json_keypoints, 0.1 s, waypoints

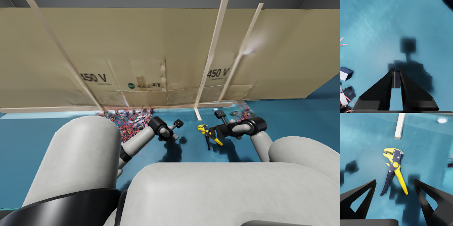R 410 -222 96, 48 15 -87, 28 -96 -1, 90. L 388 41 47, 26 -29 -92, -74 -67 0, 16. Base. Camera 64 58 611, 70 0 -71, 0 -100 0
{"right": {"points": [353.1, -239.9, 200.5, 394.9, -169.7, 96.8, 425.7, -275.0, 96.0]}, "left": {"points": [356.8, 75.5, 157.4, 374.4, 28.4, 46.9, 401.1, 52.7, 46.7]}, "base": [0.0, 0.0, 0.000]}

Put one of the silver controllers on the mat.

{"right": {"points": [353.0, -239.5, 199.8, 394.7, -169.0, 96.3, 425.6, -274.5, 95.3]}, "left": {"points": [353.9, 66.5, 146.5, 377.5, 24.1, 36.2, 393.3, 37.7, 36.3]}}
